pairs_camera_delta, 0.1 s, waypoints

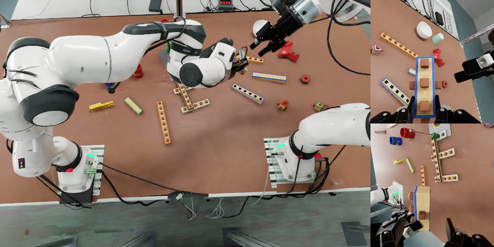R 286 -292 833, -66 51 56, 72 20 67, 67. L 224 -231 846, 60 -28 74, 71 -24 -67, 32. Camera 1030, -1 -39 -92

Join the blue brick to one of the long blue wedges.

R: position x=+2 y=+0 z=+0 rotation rx=-0.7 ry=+0.3 rz=+0.4 grip=-1 | L: position x=+19 y=-4 z=+4 rotation rx=-0.5 ry=+0.0 rz=-1.3 grip=-32
